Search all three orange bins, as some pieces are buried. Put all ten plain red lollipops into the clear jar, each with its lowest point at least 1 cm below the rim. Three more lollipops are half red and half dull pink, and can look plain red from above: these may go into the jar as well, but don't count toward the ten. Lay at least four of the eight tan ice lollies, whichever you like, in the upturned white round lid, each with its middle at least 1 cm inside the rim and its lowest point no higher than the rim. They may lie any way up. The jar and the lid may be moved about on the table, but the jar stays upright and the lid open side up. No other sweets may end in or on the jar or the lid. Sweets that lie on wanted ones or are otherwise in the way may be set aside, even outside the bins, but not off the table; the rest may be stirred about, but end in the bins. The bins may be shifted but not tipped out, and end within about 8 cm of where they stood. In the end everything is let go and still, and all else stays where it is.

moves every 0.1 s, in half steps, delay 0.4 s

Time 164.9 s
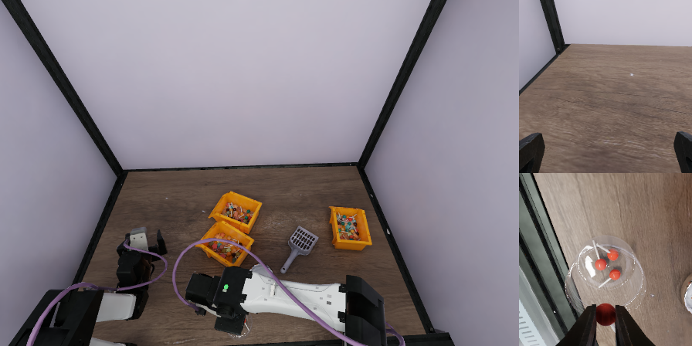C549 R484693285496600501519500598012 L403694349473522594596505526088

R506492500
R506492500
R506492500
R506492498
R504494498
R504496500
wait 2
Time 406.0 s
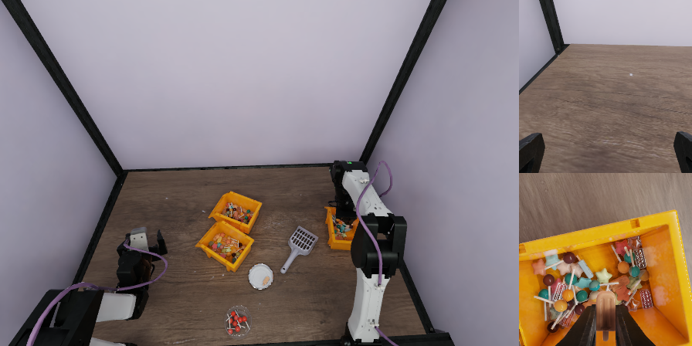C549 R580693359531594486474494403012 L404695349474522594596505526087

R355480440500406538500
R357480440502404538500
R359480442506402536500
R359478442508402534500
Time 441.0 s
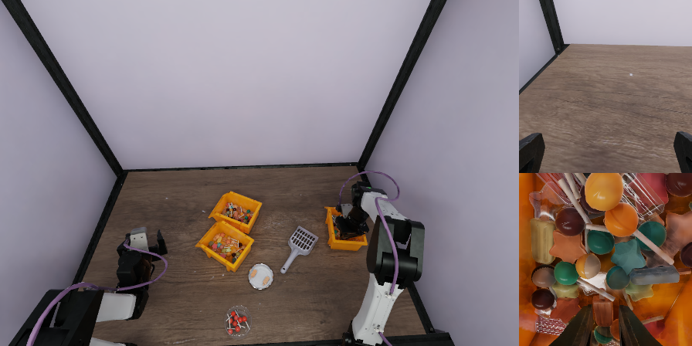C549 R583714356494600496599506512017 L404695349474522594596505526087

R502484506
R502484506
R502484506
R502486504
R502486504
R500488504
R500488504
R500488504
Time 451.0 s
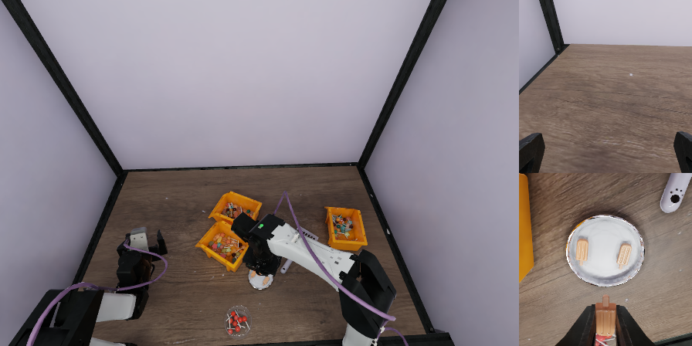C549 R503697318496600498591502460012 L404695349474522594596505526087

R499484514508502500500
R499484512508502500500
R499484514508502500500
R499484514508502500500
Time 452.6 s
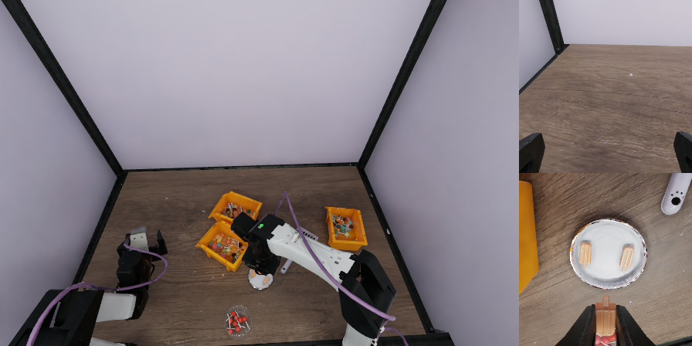C549 R503697319497600500591503458012 L404695349474522594596505526087

R500486508
R500486508
R500486508
R500488508
R502490504
R502494500
R502494498
R502494498
R504500498
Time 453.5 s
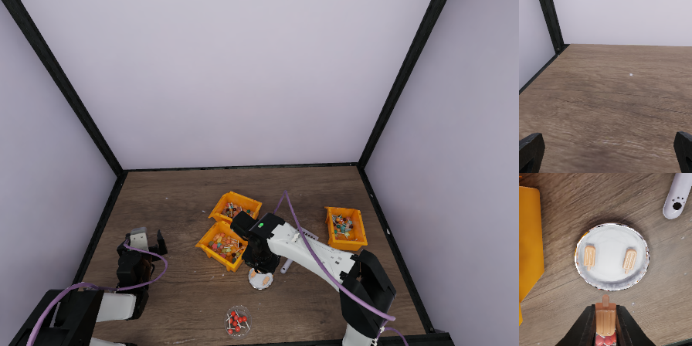C549 R502695320496600502591504458012 L404695349474522594596505526087

R506506496
R508524496
R510544495
R512568493
R510580495
R504582500
R500582502
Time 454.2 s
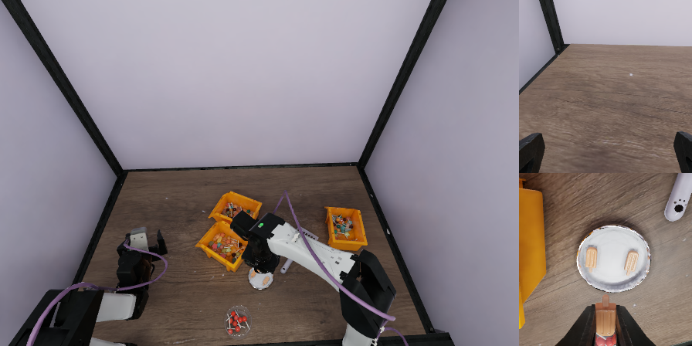C549 R502697320496600502591504458012 L404695349474522594596505526087

R500572502
R502558500
R502536502
R502524498
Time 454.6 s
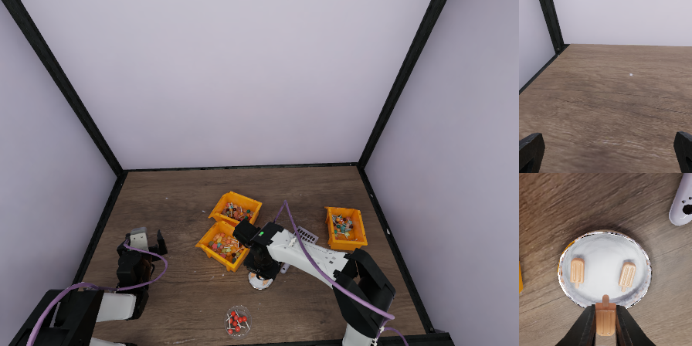C549 R503707319497600502591504458012 L404695349474522594596505526087

R506520496498500500514
R510520493498500498509
R513520491496500496506
R515520489
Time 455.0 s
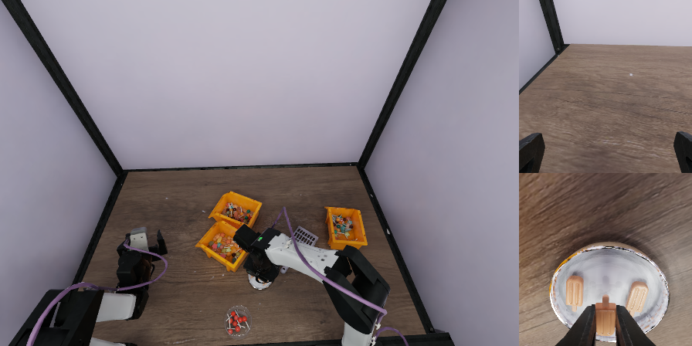C549 R502712320495600503591506458012 L404695349474522594596505526087

R515520489496500496500
R515520489
R515520489496500496500
R515518489496500496500
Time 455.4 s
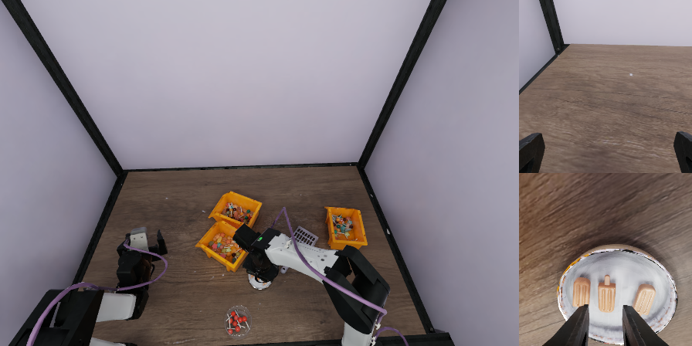C549 R502712321494600504591507458022 L404695349474522594596505526087

R515518489496500496500
R513516491
R508512492
R508510494
R508510492
R508510492
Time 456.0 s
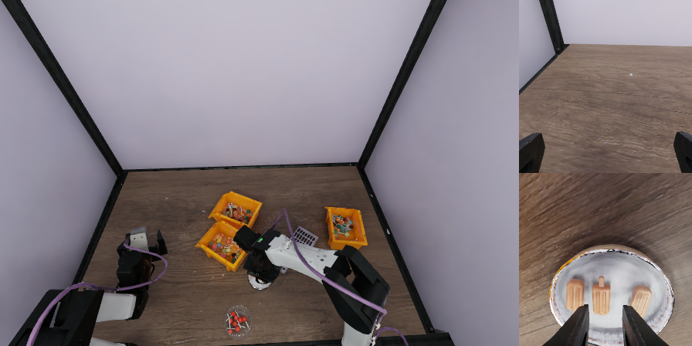C549 R503713320495600503591506458022 L404695349474522594596505526087

R508512492
R508512494
R508510494
R510510495
R508510492
R508510492
R508512492
R508510492
R508510492
R510510495
R510510495
R510512495
R508512492
R508510492
R508510492
R508510492
R510510493
R510512493
R508496494
R506478496
R504442496 L502488500
R502406498 L504478500
R500372502 L530464508492504502500
R502354500 L553452515484506503500
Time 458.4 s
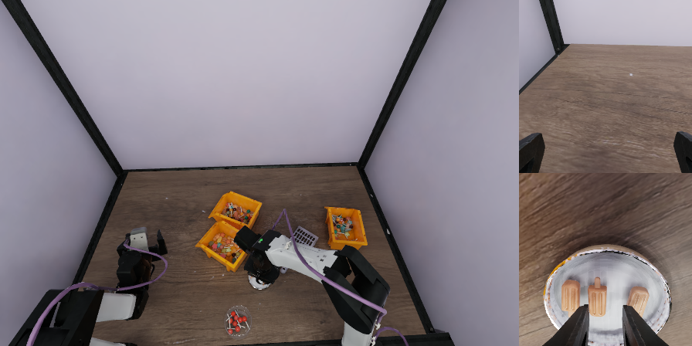C549 R503714320495600503591506458022 L404695349474522594596505526087

R526370495502496498500 L601462530466514508500
R550398493502492494500 L630488531449518513500
R596432501509482488500 L651528528429520518500
R629448515517472487500 L653554522417522523500
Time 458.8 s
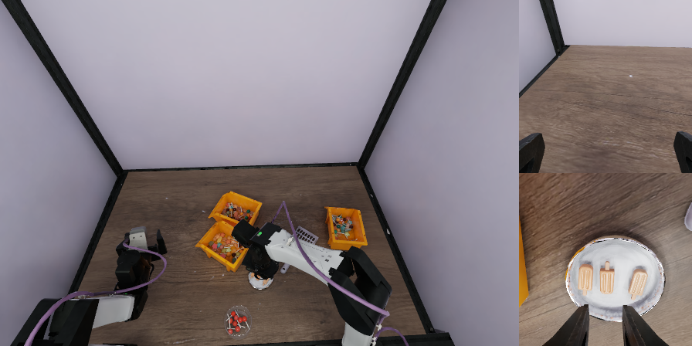C549 R501701321494600504591507458022 L407689350476522594597505524087

R661452529527464485500 L651566518412524525500
R678458534533458482500 L649568514411526523500
R682462538535458480500 L650562508413528517500
R680464546537460480500 L654556504415530513500
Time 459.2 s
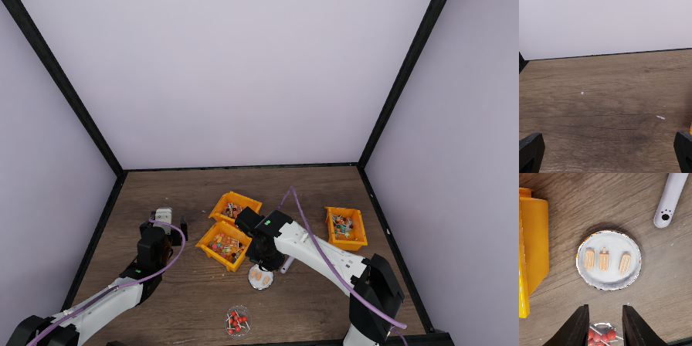C549 R509689323496600507592507461022 L433681359490538592599513505087

R673466552539462480500 L658552499418532505500
R671466553539464480500 L661550493418530502500
R655468553539468482500 L651548488424526498500
R641468552537468482500 L639546482428522496500
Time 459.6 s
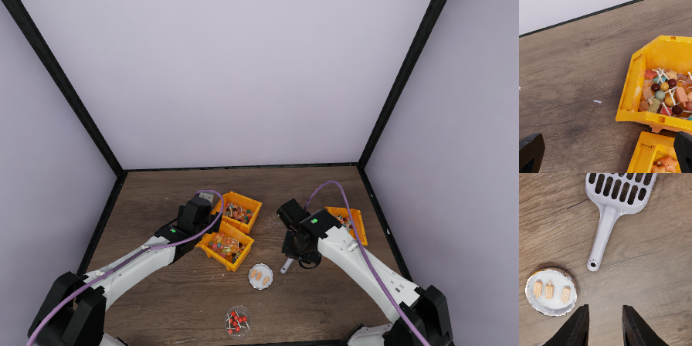C549 R538683327501598521596505472022 L460684368500566575597519484087

R596474545531468488500 L598544467440516499500
R564478540525470491500 L562540459448512503500
R522484531518472497500 L519546451460506506500
R501486522514476499500 L500544456470502506500
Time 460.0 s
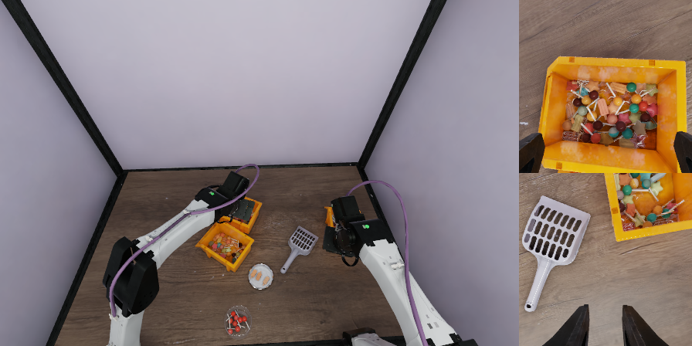C549 R567679333508593537597501476022 L488686376513584553593508465087

R491490518510482501500 L490562461475500509500
R489492513510488503500 L495568474484500505500
R491492512508490504500 L499572484488500503500
R491492512508492504500 L502574492492500502500
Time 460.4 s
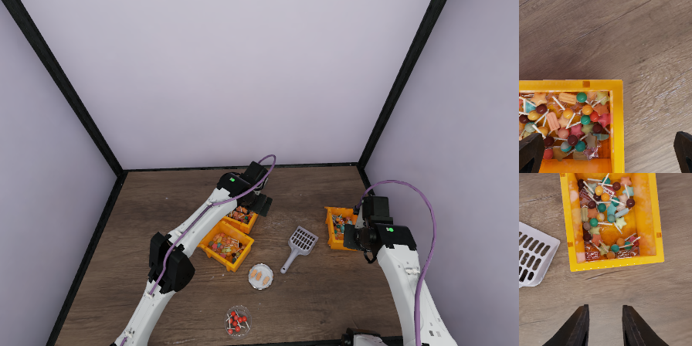C549 R576678337509590544599498484022 L497690375516590540591502459087

R491494510508492504500 L510540501
R493494510508494502500 L514524505
R493494510508494502500 L510514501
R493494510508494502500 L506510496
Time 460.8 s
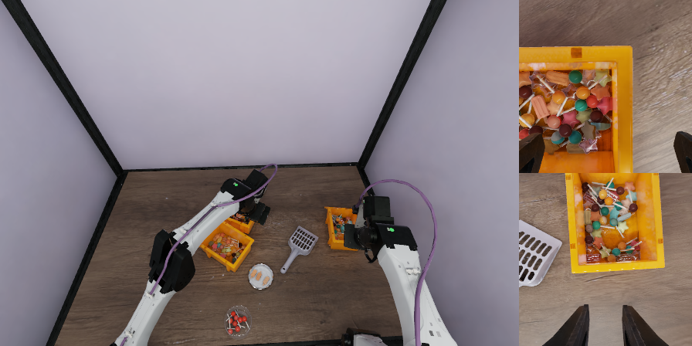C549 R576678337508589544599498487022 L495701372512594533591503459087

R493494510508494502500 L502508492
R493494510508494502500 L503508490
R494494508508494502500 L501508488
R494492506506496502500 L501508488
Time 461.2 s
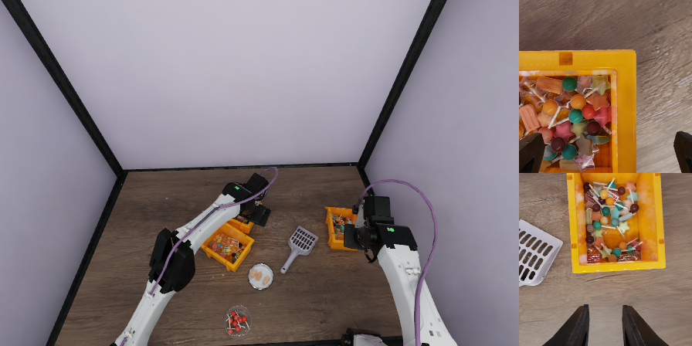C549 R576677337508589544599498487022 L497704374514593535591502459087

R496494504 L501508488
R498496504 L501510488
R500496502 L501508488
L501510488
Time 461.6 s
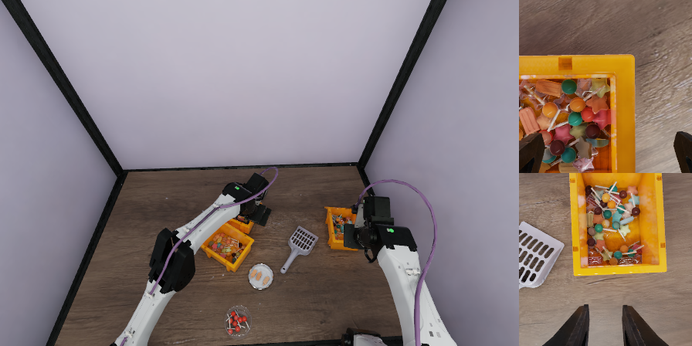C549 R575677338507588546599498489022 L497704374514593535591502459087

L501508488
L501510488
L501508488
L501510488
L501510488
L501508488
L501508488
L501508488
L501510488
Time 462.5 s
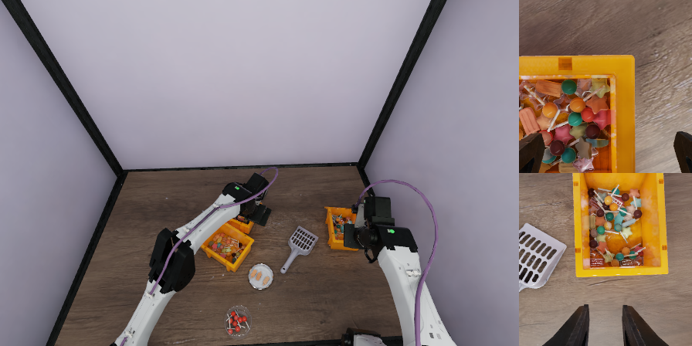C549 R575677338506588547599499489022 L497704374514593535591501459087

L501510488
L501508488
L499508490
L499508490
L499508490
L499508488
L499508488
L499508490
L498508492
L498506492
L498506492
L498506492
L498506492
L498506492
L498506492496500502493
L496506492496500502493
L496506492496500502486
L498506492496500502486
L498506492496500502486
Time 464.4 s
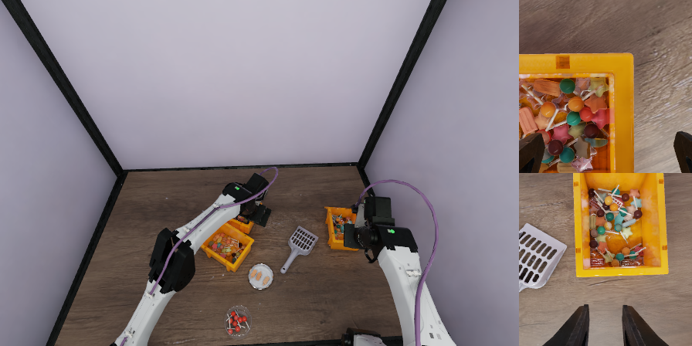C549 R575677338506588547599499489022 L497704374514593535591501459086

L498506492496500502486
L496506492496500502486
L498506492496500502486
L498506492496500502486
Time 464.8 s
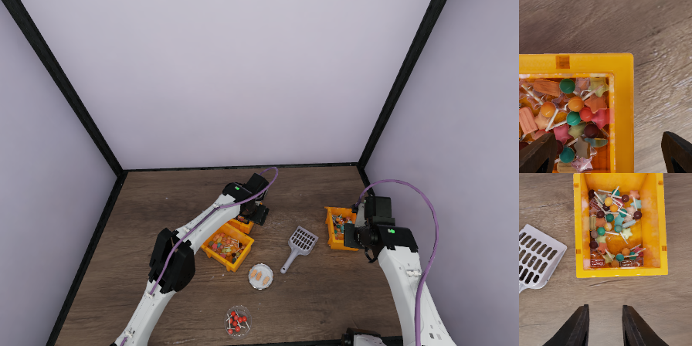C549 R575677338506588547599499489022 L497704374514593535591501459066

L496506492496500502486
L496506492496500502486
L496506492496500502486
L498506492496500502486
